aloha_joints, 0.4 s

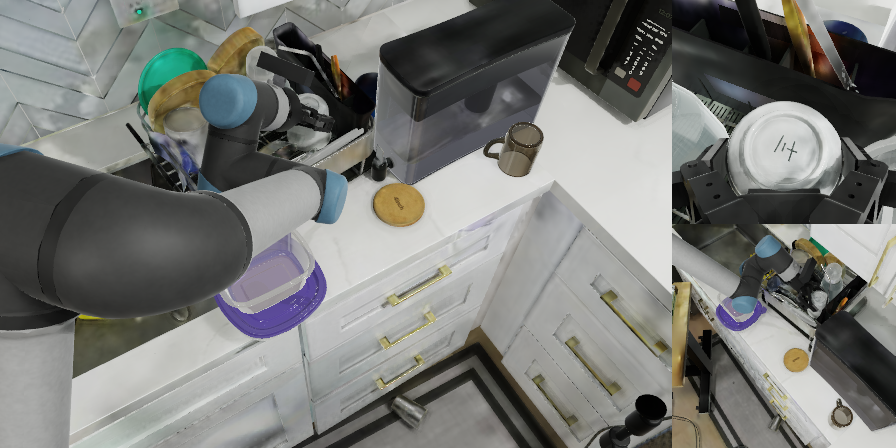R joints -195 -53 95 -177 -98 8, 788 -105 374, 64 -31 -70, -43 -90 0, 78. Camera 25 -220 1144, 56 5 -83, 8 -100 0
[-3.403, -0.930, 1.665, -3.088, -1.702, 0.135, 0.92]

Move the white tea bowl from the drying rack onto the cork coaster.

[-3.411, -1.081, 1.724, -3.044, -1.705, 0.127, 0.45]
